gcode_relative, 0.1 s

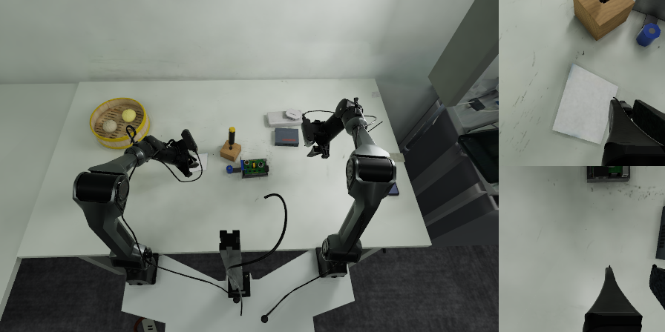R 363 -262 115, 0 34 -94, 100 7 3, 38. L 345 155 68, 25 -48 -84, -90 -43 -2, 16. Camera -189 -16 972, 49 -3 -87, -3 -100 1

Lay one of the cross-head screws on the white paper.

T1 G91 G1 X0.0 Y0.0 Z0.0 A0.0 B0.0 C0.0 S37.6
T2 G91 G1 X2.8 Y4.2 Z-2.5 A-0.2 B-0.2 C0.1 S0.0
